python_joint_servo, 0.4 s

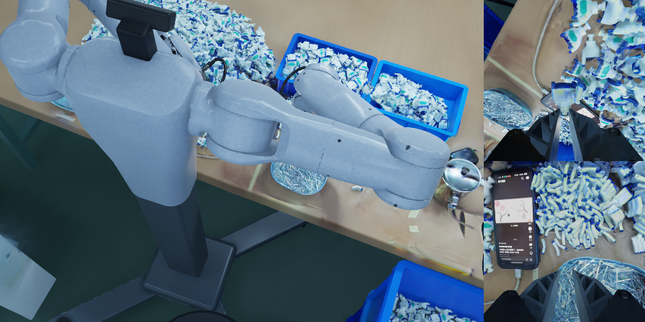R joints -37 2 1 -133 126 33 -46, 233 -255 69, 11 11 -99, 0 -99 -11, 13. L joints 3 -64 30 -132 55 -9 -49, 214 -76 102, 15 -44 -88, 72 66 -21, 9. Camera -440 -345 1225, 43 15 -89, 33 -95 0
right.servo_j([-0.652, 0.029, 0.022, -2.329, 2.202, 0.573, -0.808])
right.gripper.move(0.013)
left.servo_j([0.052, -1.119, 0.519, -2.300, 0.958, -0.162, -0.851])
left.gripper.move(0.009)

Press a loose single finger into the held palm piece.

right.servo_j([-0.640, -0.254, 0.030, -2.142, 2.371, 0.621, -0.943])
right.gripper.move(0.011)
left.gripper.move(0.000)
